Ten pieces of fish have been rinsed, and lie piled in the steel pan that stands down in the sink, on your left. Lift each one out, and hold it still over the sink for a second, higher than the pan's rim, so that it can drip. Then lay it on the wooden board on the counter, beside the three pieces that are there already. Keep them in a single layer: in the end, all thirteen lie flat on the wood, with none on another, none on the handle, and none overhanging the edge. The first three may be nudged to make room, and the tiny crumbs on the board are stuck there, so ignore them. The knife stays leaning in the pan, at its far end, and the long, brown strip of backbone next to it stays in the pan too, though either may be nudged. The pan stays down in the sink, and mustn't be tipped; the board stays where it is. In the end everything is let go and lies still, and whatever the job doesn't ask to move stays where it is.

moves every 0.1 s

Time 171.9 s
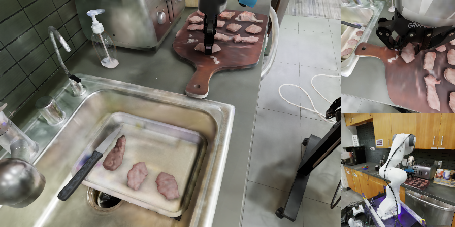C551 R523601395500600498485498401048e615462396

R502499500
R502499500
R502499500
R502499500
R502499500
R502499500
R502499500501501499515
R502499500501501499515
R502499500501501499515
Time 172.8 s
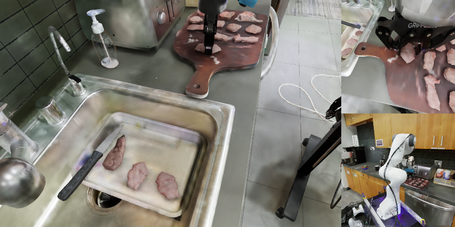C551 R523601395500600499484499401058e615462396

R501498500500501500509
hold
hold
hold
hold
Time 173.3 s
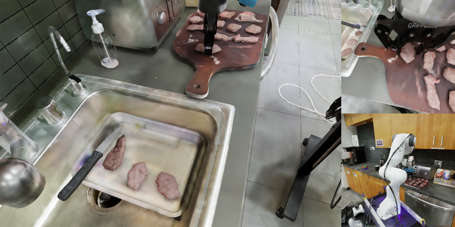C551 R523600395500600499484499401063e615462396

hold
hold
hold
R501484498
R500468497
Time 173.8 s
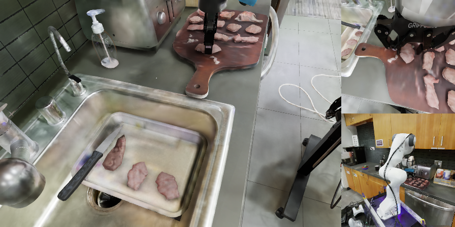C551 R523599395500600499484499401063e616461395

R494456481500506500500
R488451464499511500500
R483466451499513500512
R482483446498513500512
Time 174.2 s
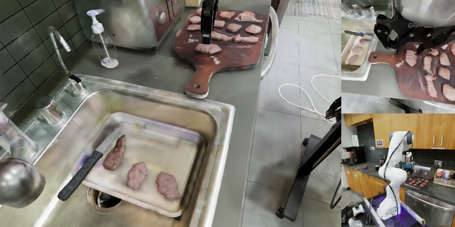C551 R521586387500600500475500403069e621457391

R481498447498512500509
R485506463498509499500
R482510465498509499500
R479512464498510499500
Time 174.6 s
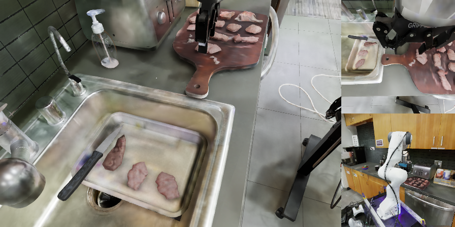C551 R518584374500600500465500406074e619458388

R476512458498511499500
R479512465498508499500
R478512463499508499500
R477512462499509499500
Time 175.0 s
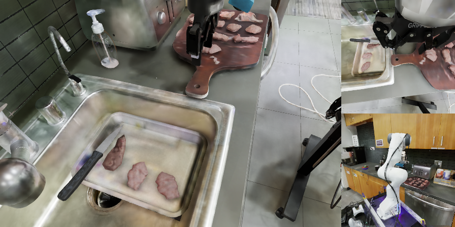C551 R514585363500600499457499410074e615460385

R475512458499511499500
R478511467500508500500
R478512466500508500500
R477512465500509500500
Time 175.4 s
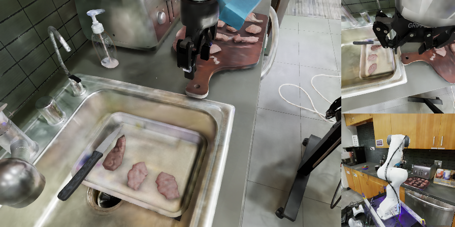C551 R511586353500600498449498414074e612463382

R475513461501510499500
R478512469501508499500
R476513467501508499500
R475514466501509500500
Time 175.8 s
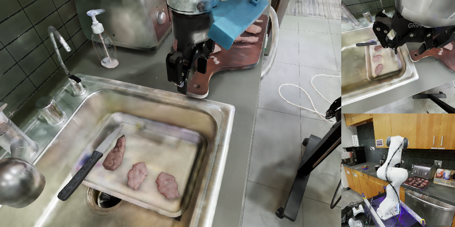C551 R507586340500600498441498420074e608467377

R473514462501510500500
R477514470501508500500
R477516467501508500500
R475518466502509500500
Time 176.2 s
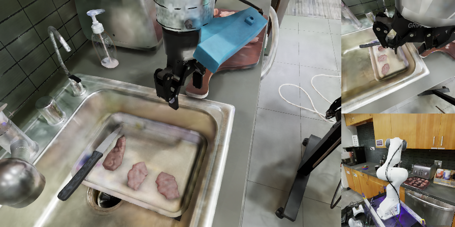C551 R503587330500600497433498425074e604472373

R473519461502510500500
R477518469502507500500
R477524468501508500500
R477530469501509500500
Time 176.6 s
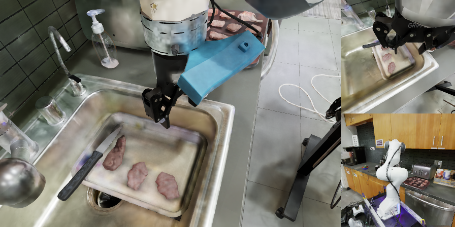C551 R500589319500600498427498432074e600478367

R475535466501510500500
R478531473501508500500
R479537474501508500500
R480540477501508500500
